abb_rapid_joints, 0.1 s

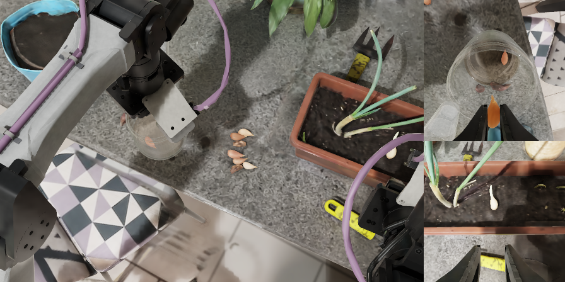R joints -18 47 42 -39 0 0, 253 -309 208, 69 -22 -69, -30 -95 0, 20. L joints -24 120 114 -84 0 107, 366 71 163, -1 1 -100, -76 66 1, 10. Camera 78 -56 854, 32 3 -95, 10 -99 0
T_ROB_R: MoveAbsJ [-17.9,47.3,42.0,-38.5,-0.3,0.2], vmax, fine, tool0;
T_ROB_R: g_MoveTo 20.4;
T_ROB_L: MoveAbsJ [-23.5,120.2,113.5,-84.3,-0.3,107.4], vmax, fine, tool0;
T_ROB_L: g_MoveTo 9.6;

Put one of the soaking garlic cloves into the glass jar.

T_ROB_R: g_MoveTo 20.5;
T_ROB_L: MoveAbsJ [-23.6,119.8,104.1,-74.6,-0.2,107.4], vmax, fine, tool0;
T_ROB_L: g_MoveTo 8.4;
